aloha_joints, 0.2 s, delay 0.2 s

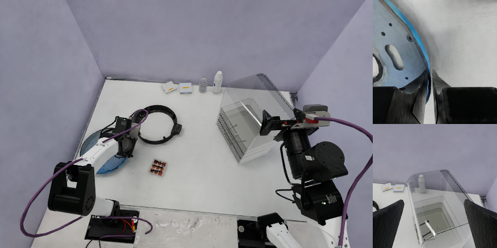R joints 19 47 70 -17 11 -3, 278 -246 452, 99 12 10, 12 -99 5, 86. L joints -4 85 47 -31 -4 7, 278 303 31, 34 5 -94, -16 -98 -11, 6. Camera -83 4 943, 52 4 -86, 8 -100 1
[-0.077, 1.490, 0.815, -0.546, -0.062, 0.127, 0.07, 0.327, 0.813, 1.217, -0.304, 0.183, -0.053, 1.00]

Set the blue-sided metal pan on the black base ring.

[-0.126, 1.437, 1.120, -0.916, -0.094, 0.094, 0.00, 0.327, 0.813, 1.217, -0.304, 0.183, -0.053, 1.00]
